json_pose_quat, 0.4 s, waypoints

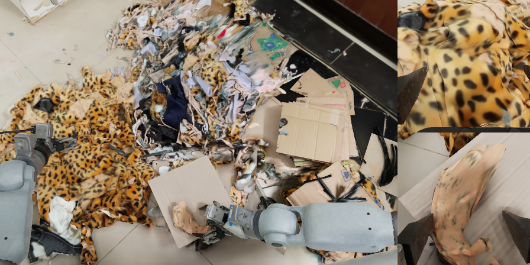R 258 58 109, 26 64 -72, 88 -47 -9, 78. L 629 435 145, 70 -20 -69, -28 -96 0, 101. Camera 119 82 1181, 37 -8 -93, -20 -98 0
{"right": {"position": [0.258, 0.058, 0.109], "rotation": [0.226, -0.804, -0.464, -0.295], "gripper": 0.078}, "left": {"position": [0.629, 0.435, 0.145], "rotation": [0.056, 0.909, -0.130, 0.392], "gripper": 0.101}}

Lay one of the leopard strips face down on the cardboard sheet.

{"right": {"position": [0.257, 0.057, 0.107], "rotation": [0.226, -0.804, -0.465, -0.294], "gripper": 0.067}, "left": {"position": [0.630, 0.435, 0.144], "rotation": [0.056, 0.909, -0.130, 0.391]}}
